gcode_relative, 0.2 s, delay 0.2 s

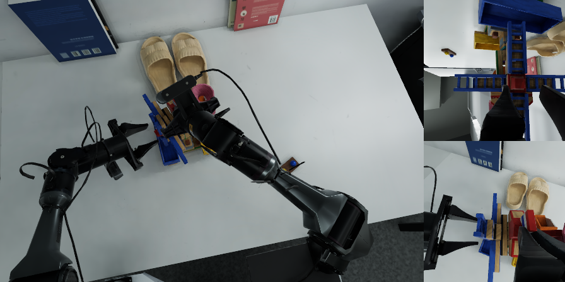R 405 30 286, 64 28 -71, 39 -92 -1, 8. L 386 129 191, 35 -79 -50, 93 37 6, 47. Camera 118 13 930, 29 -6 -96, -19 -98 0

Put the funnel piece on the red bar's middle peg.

T1 G91 G1 X0.1 Y-0.1 Z-2.2 A0.0 B0.0 C0.0 S0.0
T2 G91 G1 X0.0 Y0.0 Z0.0 A0.0 B0.0 C0.0 S47.5
